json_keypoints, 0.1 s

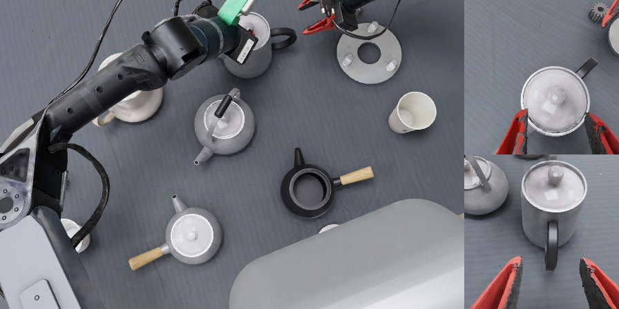R 530 -205 147, 18 69 -70, 97 -24 1, 40. L 548 -83 171, 32 -56 -76, -87 -50 0, 40. Camera 216 69 919, 17 -7 -98, -38 -93 0
{"right": {"points": [508.9, -288.3, 231.1, 500.9, -197.8, 147.2, 559.1, -212.0, 147.7]}, "left": {"points": [509.9, -15.8, 262.2, 522.2, -98.3, 170.9, 574.3, -68.5, 170.7]}}

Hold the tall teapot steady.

{"right": {"points": [512.0, -285.2, 231.0, 503.5, -194.5, 147.2, 562.3, -208.7, 147.7]}, "left": {"points": [511.3, -20.5, 264.1, 523.4, -103.2, 173.0, 575.2, -73.8, 172.7]}}
